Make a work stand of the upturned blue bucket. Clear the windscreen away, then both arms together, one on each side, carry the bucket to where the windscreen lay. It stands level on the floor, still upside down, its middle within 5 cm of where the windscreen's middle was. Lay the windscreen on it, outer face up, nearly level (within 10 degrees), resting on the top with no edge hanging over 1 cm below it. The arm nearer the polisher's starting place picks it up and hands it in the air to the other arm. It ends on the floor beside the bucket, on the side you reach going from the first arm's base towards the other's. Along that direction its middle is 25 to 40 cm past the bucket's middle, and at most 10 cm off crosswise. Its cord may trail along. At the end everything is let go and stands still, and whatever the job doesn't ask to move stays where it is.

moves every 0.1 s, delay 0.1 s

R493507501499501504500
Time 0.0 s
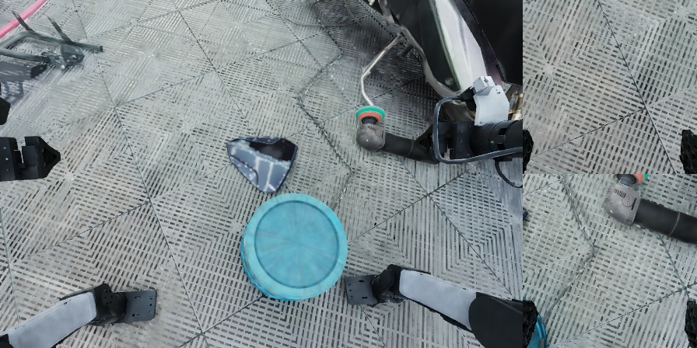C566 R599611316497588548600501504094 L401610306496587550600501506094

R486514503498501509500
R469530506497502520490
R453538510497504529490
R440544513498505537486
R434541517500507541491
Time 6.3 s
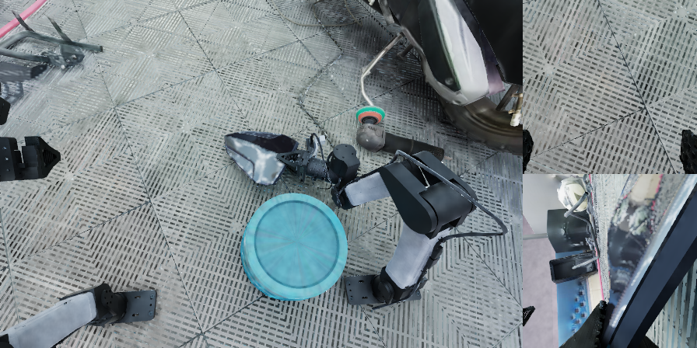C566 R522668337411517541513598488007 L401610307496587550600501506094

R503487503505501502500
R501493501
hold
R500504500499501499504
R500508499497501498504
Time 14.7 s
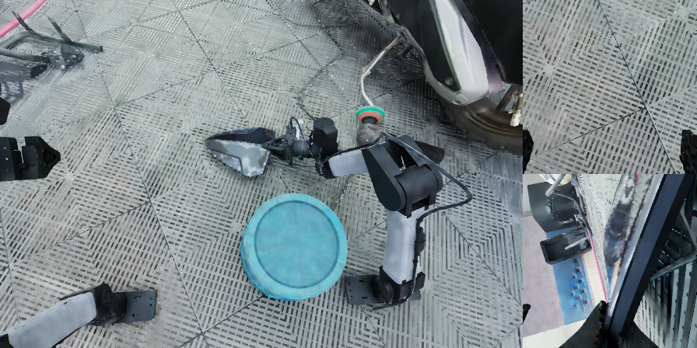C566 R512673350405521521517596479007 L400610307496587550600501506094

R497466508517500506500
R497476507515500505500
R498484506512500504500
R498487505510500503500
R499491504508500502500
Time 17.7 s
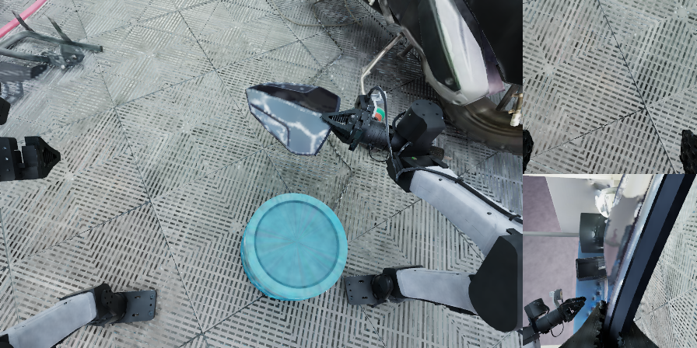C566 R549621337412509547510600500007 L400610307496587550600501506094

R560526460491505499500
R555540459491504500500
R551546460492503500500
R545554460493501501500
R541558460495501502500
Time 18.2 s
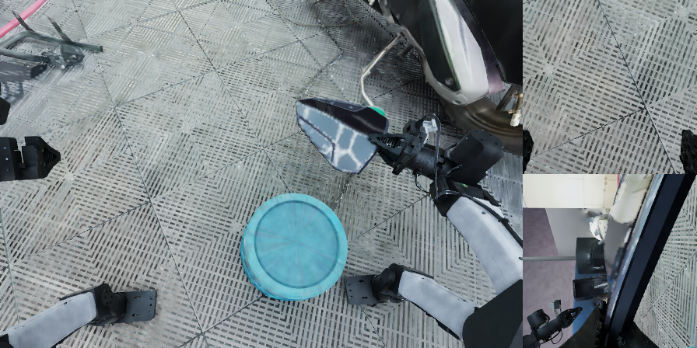C566 R577630327420513559512599494007 L400610307496587550600501506094

R535565460495500504500
R530569461495501506500
R526565462497501506500
R529562461501503506500
R530563462501505506500
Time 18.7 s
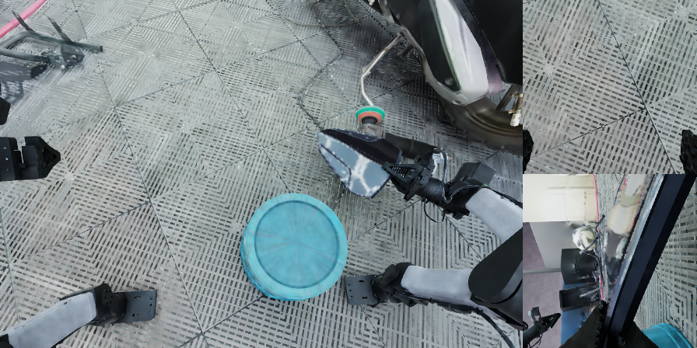C566 R593653319424519562516598490007 L400610307496587550600501506094

R528564463501506506500
R519557467499505505500
R507545473498503502500
R493525482496499499500
R488515489494498499500
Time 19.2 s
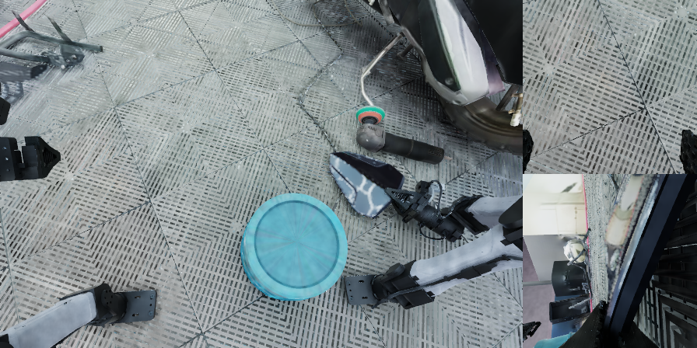C566 R604676311430520568518598490007 L400610307496587550600501506094

R485513489490499501514
R485511489488499501510
R486508490487499500530
R486506490487499501523
R485504489487500503518
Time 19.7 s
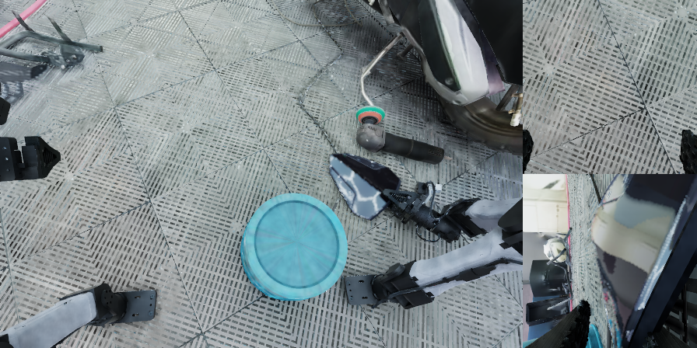C566 R605680312432529568527595487040 L400610307496587550600501506094

R484504488487500505506
R483503487488500507500
R483502487490500508500
R483501486491499508500
R482500486491499508500
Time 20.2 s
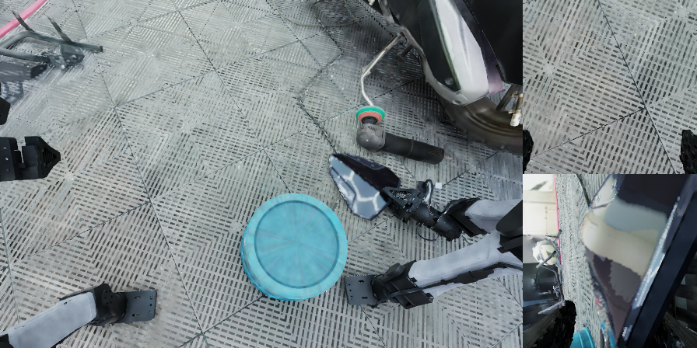C566 R605682312433533567529594483046 L400610307496587550600501506094

R484499488492499507500
R487498490493499507500
R492497493495500506500
R495498495496500504500
R497499497498500503500
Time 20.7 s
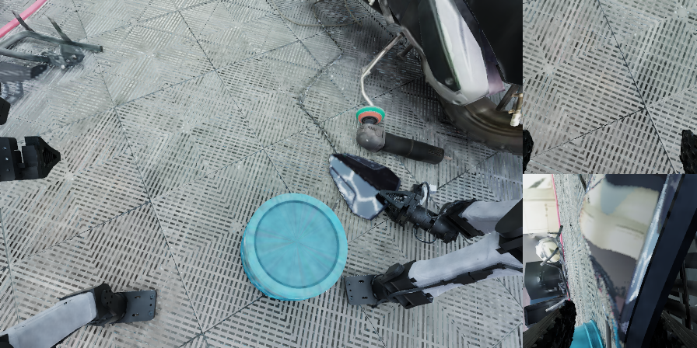C566 R601681309431533564524594478046 L400610307496587550600501506094

R498499498
hold
hold
hold
hold
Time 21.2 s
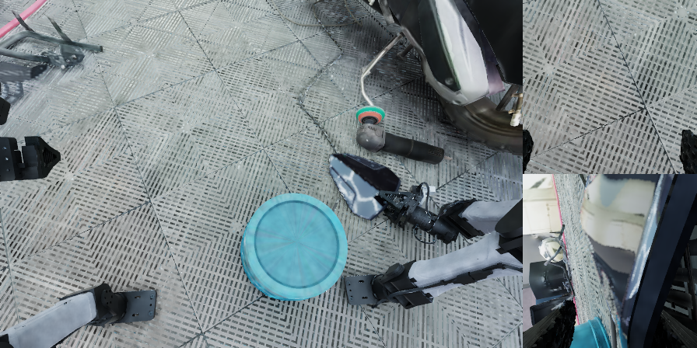C566 R600681309430533564522594476046 L400610307496587550600501506094

R505500497 L508502497
R509500493 L516504495500500499500
R520500484 L536509488499500498494
R530500478 L550509482500499497494
R532493472 L560509477501497497491
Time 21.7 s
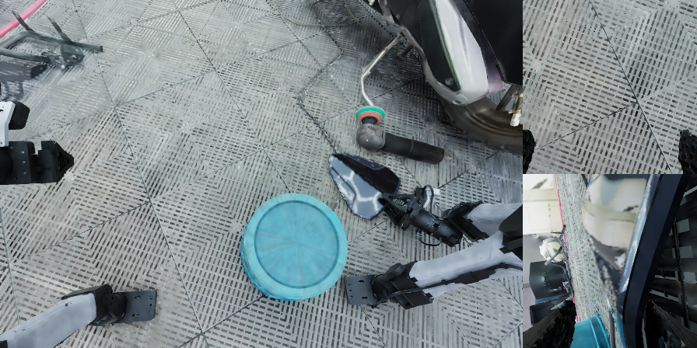C566 R606681305432532566523595477046 L412614304501588547600499500089

R527483468499496500500 L560509475501494496494
R508468467499493496500 L558512476501491496492
R492458467498491492500 L556514477500488496494
R465449468497487483500 L554515479500487496492
R448445469497486476500 L553514480500486496494
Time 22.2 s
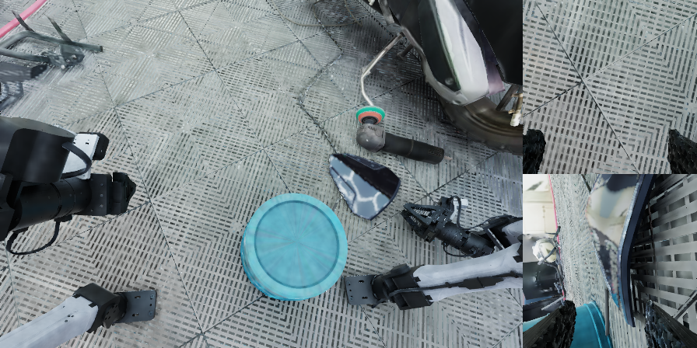C566 R612670295435540565536591480046 L442618292508589545600495492076

R436447469495486473500 L553516482500485496492
R433451471493487473500 L556519483499486497494
R434454471491490474500 L557520484499486497492
R435456470490493475500 L558518485501487496494
R440457472489497474500 L560514486502488495492
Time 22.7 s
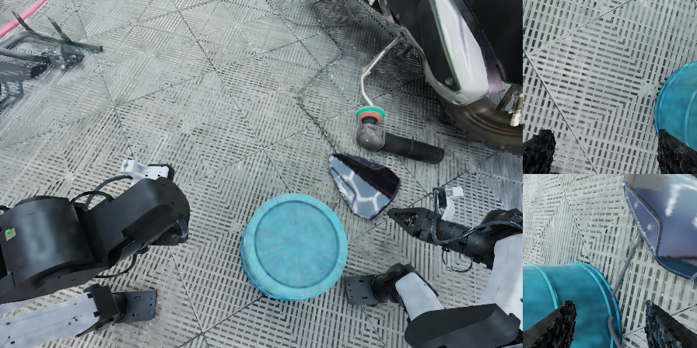C566 R583647285447568550579562500046 L468627281508591541600493496064

R452462478489502474500 L564509487503490493494
R474472493493512481500 L543500495504491493500
R470470502501516475505 L541501495503492493494
R459460509511516471505 L543502492503493494494
R458460518516519476500 L544502492503495496500
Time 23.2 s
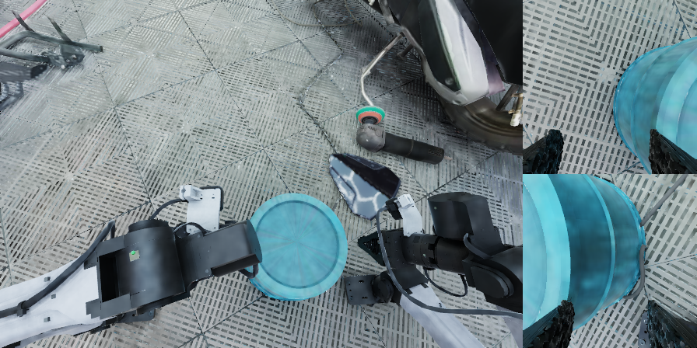C566 R565641269459588523591539516049 L486632275511591540599488501055

R457466524518522481500 L538505492502496497500
R474477527517525491500 L518501499503495498500
R496483530515527501500 L506496503503495499500
R503482524513520506500 L501494504504497499500
R499482518510513506500 L500494504504498500500
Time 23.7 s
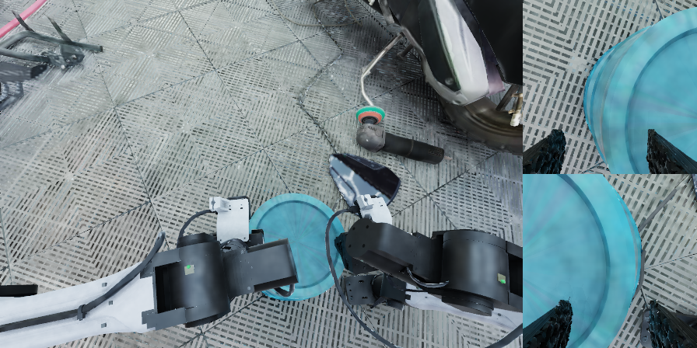C566 R554636270485593533599512511050 L498634271514591540599484503053

R496484515509509506500 L499496503503498501500
R494485514508507506500 L499497503503498501500
R494488511506505505500 L499497502502499501500
R496492508504503503500 L498499502
R495495505503501503500 L498500501
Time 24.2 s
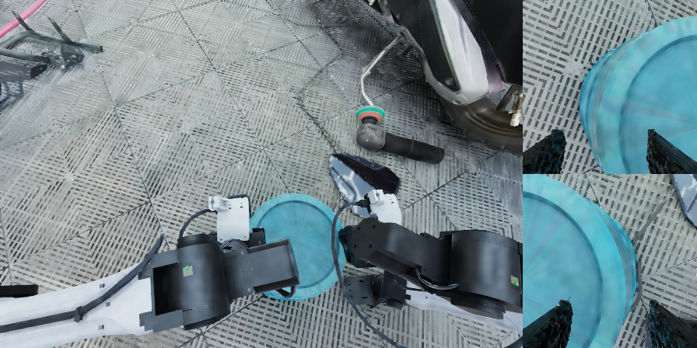C566 R554633273485591539599514504050 L499633272514590542598482504053

R495498503
R495499502 L498501500
R496500501 L498501499
R497500500 L498501499
R498501500 L498501499
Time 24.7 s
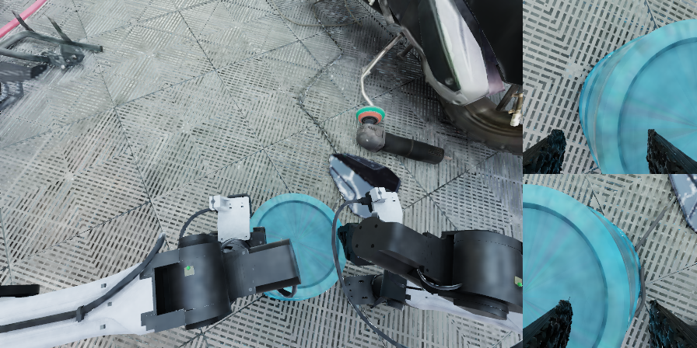C566 R553632274484590541599516503050 L499633272514589543598483504053

L498501499
hold
R501502499
R501502499
R501502499
R501502499
R501502499
R501502499
R501506498 L501504499
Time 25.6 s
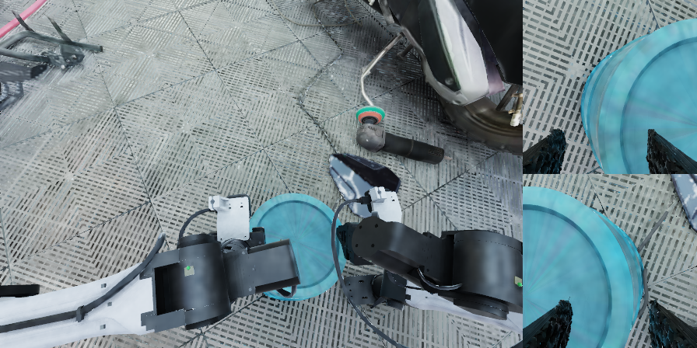C566 R553632274483589541599517504050 L498633272513589543599483504053

R501510497 L503508498
R500519496 L506518496
R498524495 L509527495
R497525496 L510531496
R496521497 L512528498
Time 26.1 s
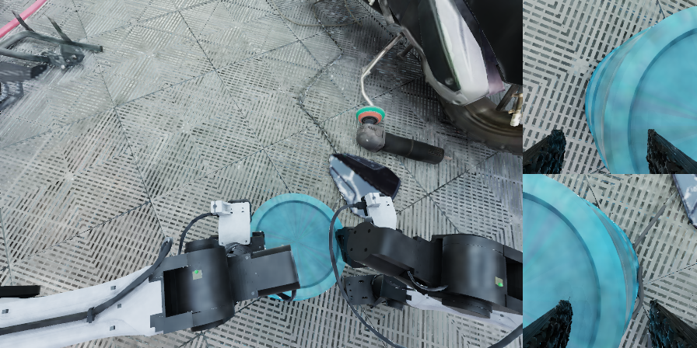C566 R554640273485590540599514505050 L498639270510590542599487503053

R495516500501502502500 L512523501501499497500
R495514500501502503500 L510520502501499497500
R495512501501502502500 L509518502501499497500
R496511501 L507517502501499497500
R497508501 L507515502501499497500
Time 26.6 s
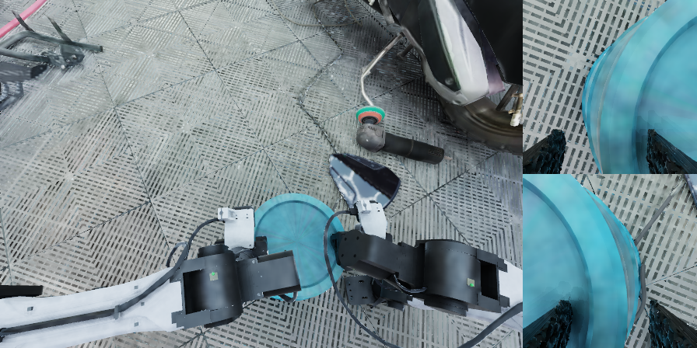C566 R553645273483590540599516505050 L499645270511590541599487503053

R499509500 L506512502502499498500
R501508500 L504511501
R502508499 L501511500
R503507499499501498493 L501511500499499500493
R503507499499501498493 L500511500499499500493
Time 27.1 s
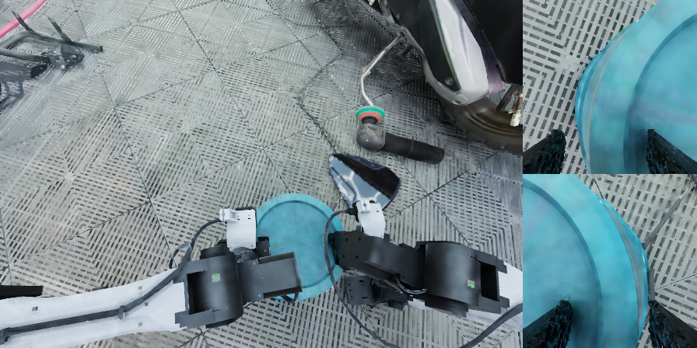C566 R552645273480589542598519505048 L501646270513589543599483504050

R504507498499501497486 L500511499499499501486
R505508498499501496486 L498510499499500502486
R505507497498501496486 L496511498498500503486
R502507496497500496486 L496511498498500503486
R501507496497499497486 L497511497497501503486
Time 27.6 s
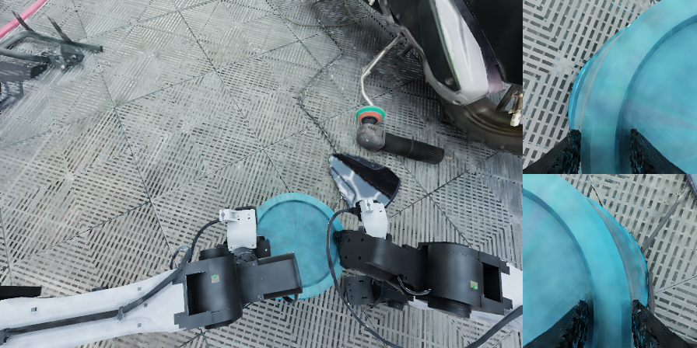C566 R553645274481588544598520503028 L501645271514588546598481505029

R500507495497498497486 L498511496496501503486
R500507495497498497493 L498511496496501503493
R500507495497498497493 L498511496496502503493
R500504495497498497493 L499508496496502503493
R500501495497498497490 L499505496496502503490
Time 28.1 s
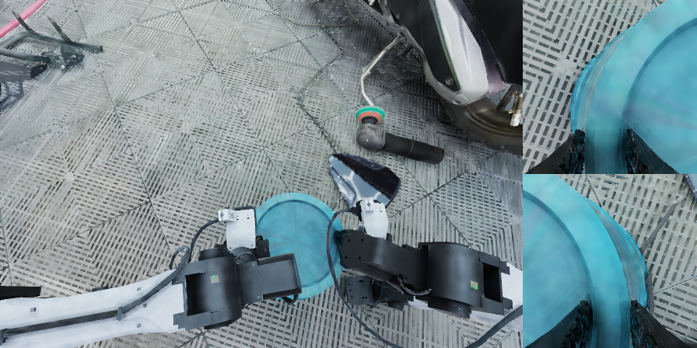C566 R553645274481588544598520503028 L501645271514588546598481505028

R500493495497498497490 L499497496496502502490
R500484495497498497490 L500488496496502502490
R499474496497498498490 L500478496496502502490
R499464496 L500468497497501502490
R499462497 L499465498
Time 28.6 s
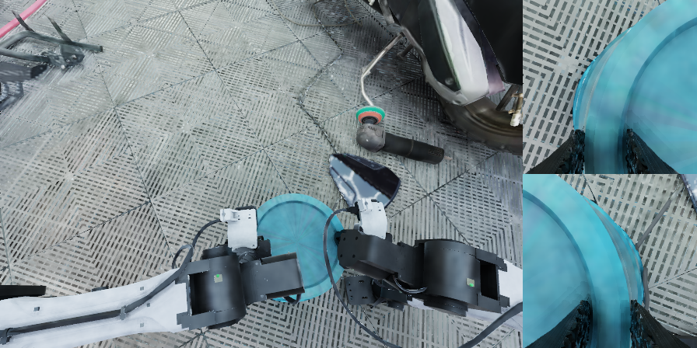C566 R553642273486590541599515502028 L502643270512590543599484506028

R499466499501498503490 L498467500
R498475500501498503490 L498477501
R499481500501498503490 L499483501
R499484500501498503490 L499486501
R498484500501498503490 L499486501
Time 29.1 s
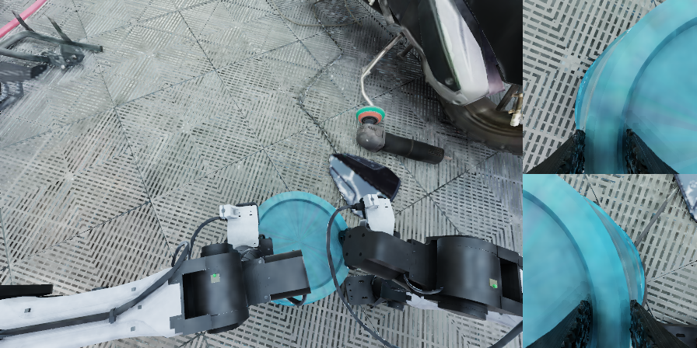C566 R553638273486590540599515502028 L502638270511590542599485506028

R498484501502498503490 L500486501
R498484501502498503490 L499486502
R498487501502498503490 L499488502
R499492501 L500492502
R499495501 L500495502
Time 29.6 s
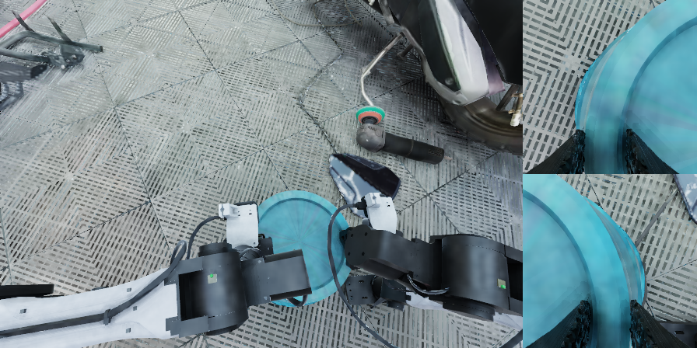C566 R553635273485590540599515502027 L501636270512590542599485506028

R499496501 L500496502
R499497501 L500497502
R499497501 L501497502
R499497501 L500497502
R499498501 L500498501
L500498501
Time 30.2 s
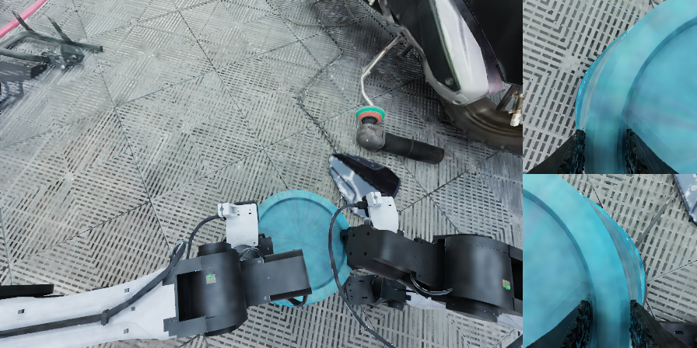C566 R553635273485590540599515503027 L501635270512590542599484506028

L500498501
L500498501
L500498501
hold
hold
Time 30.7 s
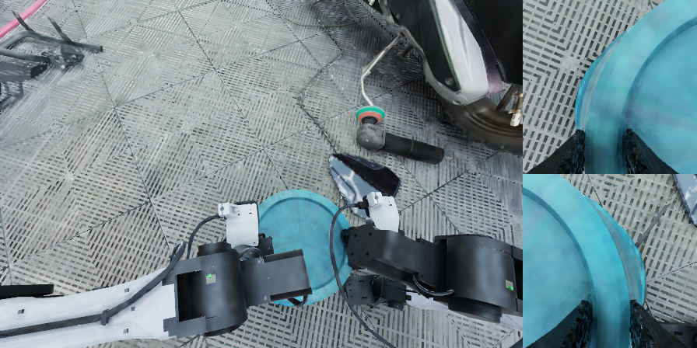C566 R553634273484590541599515504027 L502635270512590543599484505028

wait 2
R497500505 L498499506
R495500511 L496499512
R491500524 L493498525
R487500534 L490499535
R481501548 L484499548
R477502556 L480500556
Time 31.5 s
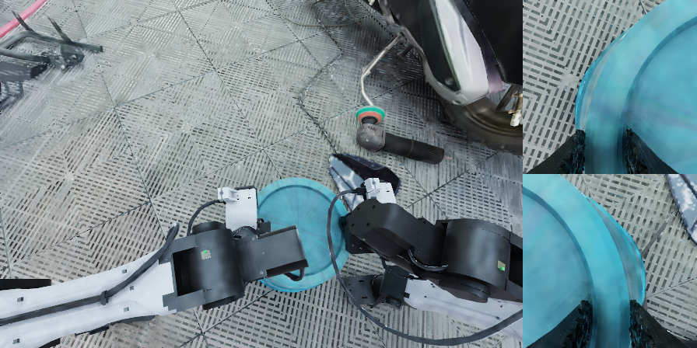C566 R552633283484589542599516503027 L500634281512589544599484504028

R475503563 L479502562
R476505565 L480503564
R479505565 L483503565
R482505565 L486504567498502499490
R484506565 L488507567497502499490
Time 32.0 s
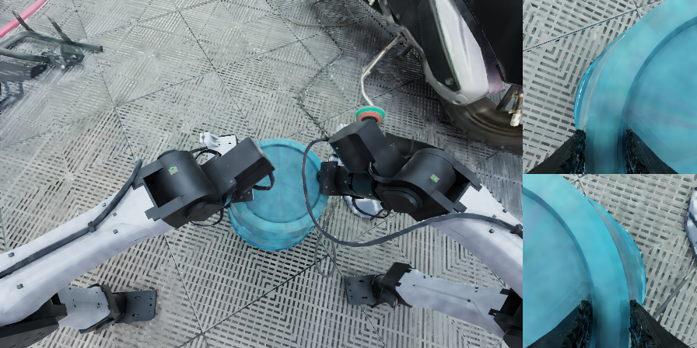C566 R542633311482589542598518505027 L491633308511589545599485505027

R485507566497501499490 L488508568497502499490
R485510564497501499490 L489511566497502498490
R485513562497501499490 L489514565497502498490
R487518553497501499490 L491518556497502498490
R490521546497501499490 L494522548496502498490
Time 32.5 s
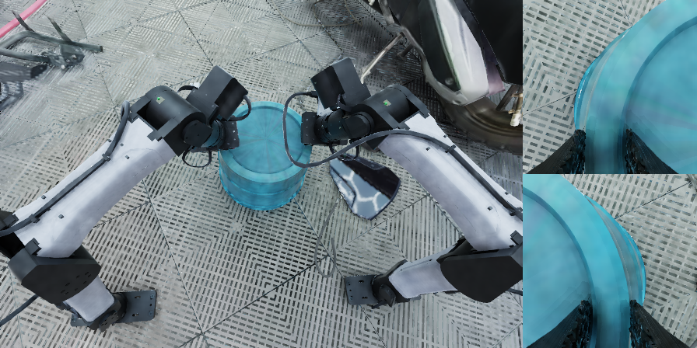C566 R535634339482589542598518505027 L484634336511589545599485505027

R494525531496501499490 L498525533496502498490
R497526522497501498490 L501527524496502498490
R499525512497501498490 L504526514497502498490
R501524509 L506525511498502497490
R503523506 L507524509498501497490
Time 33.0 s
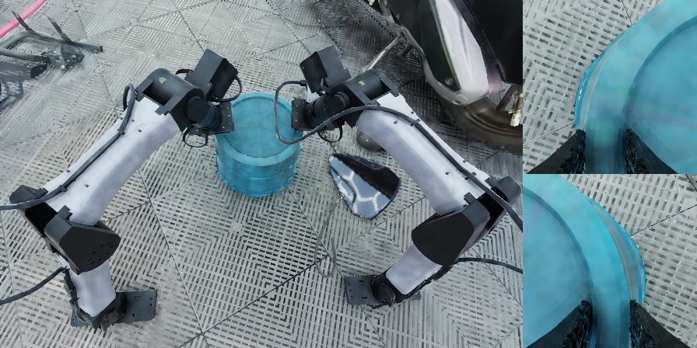C566 R533639347482589541598518505027 L482639344510590543599486505027

R503525505 L507526507498501497490
R501524503 L505524505498501498490
R501523502 L505523505498501497490
R500519502 L504518504498501498490
R499517502 L503515504
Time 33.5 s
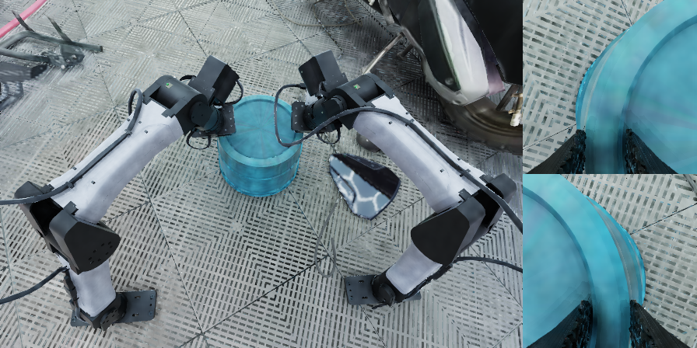C566 R534643348483590541599516504027 L483643345511590542599485504027

R499515502 L503513504
R499515502 L503513504
R499515502498501501525 L503513503498500498525
R499515501498501500525 L503513503498500498525
R500514501497502501516 L504511503498499497516
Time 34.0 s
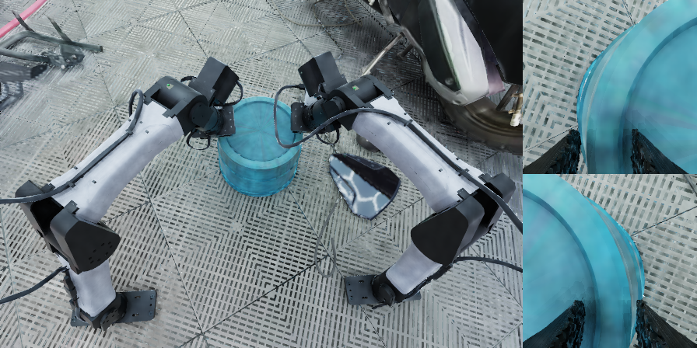C566 R534643349483589542598516507050 L482644345511590543599487503050

R501513498496503501500 L505510502498499496500
R501511498496503501500 L506508501498499496500
R501509498496503501500 L506507499498499497500
R501504499497503501500 L505501499498499497500
R501499499498502501500 L503498499
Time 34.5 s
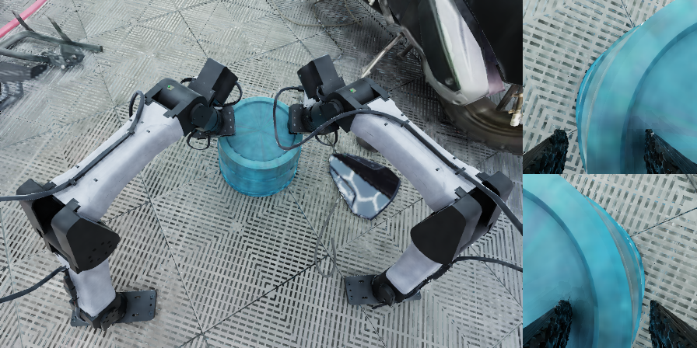C566 R534645348483590541599516506051 L483645346512590543599485503050

R501489499499502501500 L502489499500499498500
R501480499501501501500 L502479499501499497500
R501469499504501503500 L501469499504498496500
R501462498506501504500 L500463498506498495500
R502464496506501505500 L499467496506499495500
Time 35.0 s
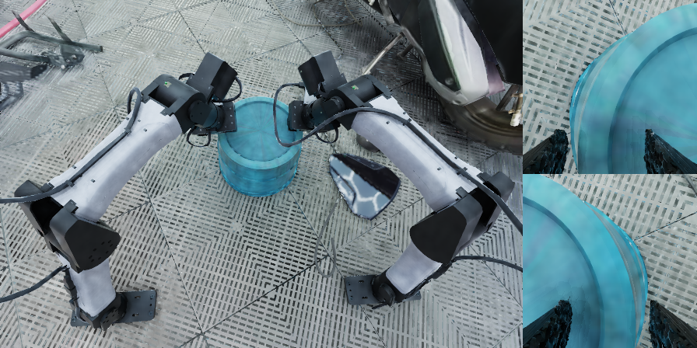C566 R533643350482589543598518505051 L484642347515588545598482502050

R503461496508501505500 L499465495507499494500
R503463495507501505500 L499465495507499494500
R503466496507500505500 L498467495506499495500
R502472496505500504500 L499471496505499495500
R502476497505500503500 L499475496504499496500
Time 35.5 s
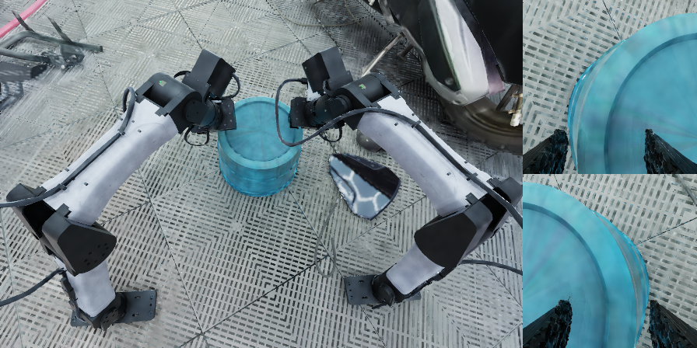C566 R534638349480587546598520506051 L484639347516587547598481502050

R502478497504500503500 L499476496504499496500
R502478497504500503500 L498476496504499496500
R502480497504500503500 L499477496504499497500
R501484498503500502500 L499482497503499497500
R500492499 L500491498
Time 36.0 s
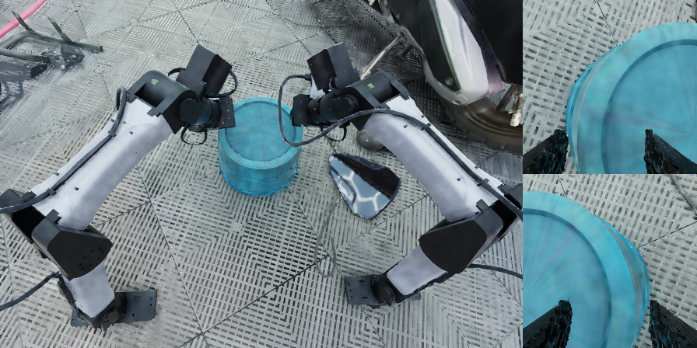C566 R534633348478584549597522506051 L484633346519585550597477502050

hold
hold
hold
hold
hold
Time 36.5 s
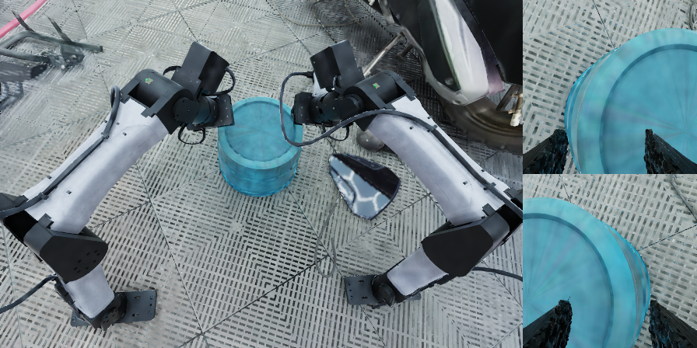C566 R534632349478584550597522507051 L483632346519584550597477503050

R500503500
R500503500
R500503500
R500503500
R500505500
R500505500
